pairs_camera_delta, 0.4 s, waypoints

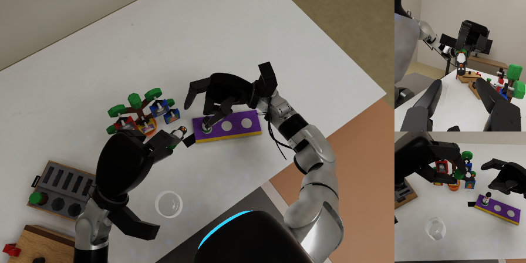R -1 -39 617, -60 73 -34, -77 -63 1, 54, tips -4 66 147, -1 135 144, -47 55 75. L -54 26 555, 58 -30 76, 49 -62 -61, 27, tips 11 84 134, 13 129 132, 55 59 66. Camera 765, -1 -32 -95

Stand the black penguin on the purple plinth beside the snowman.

R: position x=-11 y=+18 z=-12 rotation rx=-1.3 ry=-1.1 rz=+0.5 grip=+8 index index_x=+0 index_y=+0 index_z=+0 | L: position x=+5 y=+1 z=-2 rotation rx=+0.3 ry=+1.1 rz=+0.7 grip=-8 index index_x=+0 index_y=+0 index_z=+0 middle middle_x=+0 middle_y=+0 middle_z=+0
